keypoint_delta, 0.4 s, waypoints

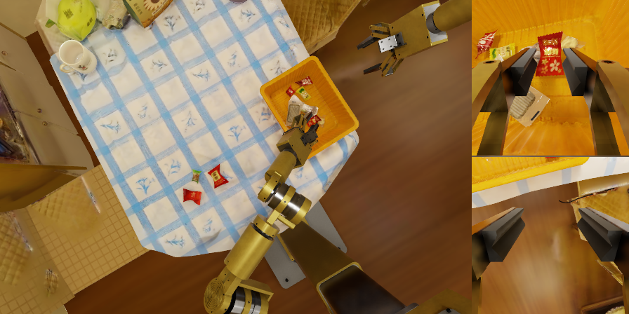R 362 737 312, -14 99 10, -29 -13 95, 59. L 245 864 157, 46 71 53, 53 26 -81, 30. Camera 908, 0 100 5, 100 0 0

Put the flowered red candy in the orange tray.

R500500500502501496499499504 L497512501483493525514509477
